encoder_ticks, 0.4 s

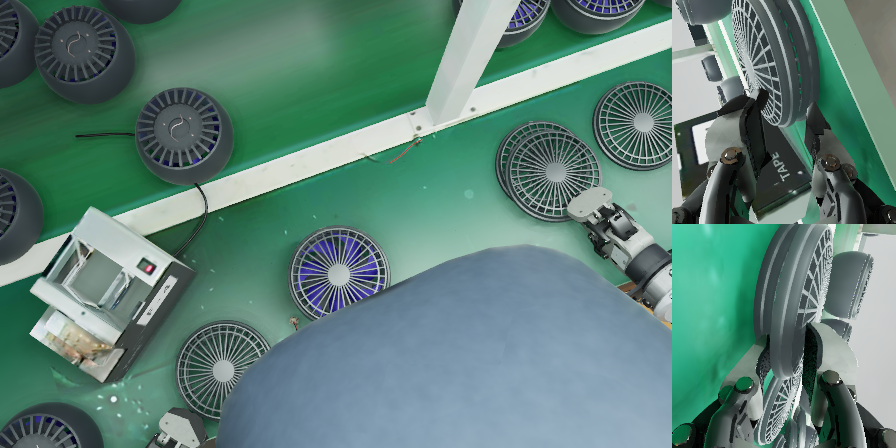R joints -144 -46 97 -103 -144 23 -4, 235 -372 32, 88 22 -43, 41 11 90, 23. L joints 76 -12 -1 -105 154 38 -13, 161 233 36, 52 -72 -47, -27 38 -88, 25. Camera 182 15 1024, 15 -6 -99, -38 -93 0
406,1529,3155,871,406,2314,2000,23,2917,1915,2032,855,3801,2478,1896,25

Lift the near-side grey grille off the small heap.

465,1473,3118,972,402,2503,1933,2,2917,1915,2032,855,3801,2478,1896,26
